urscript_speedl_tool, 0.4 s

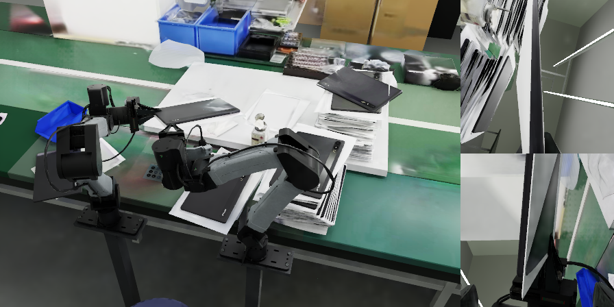R -159 735 946, -10 4 99, 3 100 -4, 67. L -229 761 1104, 97 3 23, -3 -96 28, 6. Camera 1007, 0 64 76, 100 0 0

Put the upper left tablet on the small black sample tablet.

speedl(in_tool([-0.007, -0.042, 0.104, -0.22, 0.02, 0.02]), a=5) # right
rq_move(135) # right
speedl(in_tool([0.000, -0.001, 0.000, -0.01, -0.01, 0.00]), a=5) # left
rq_move(255) # left
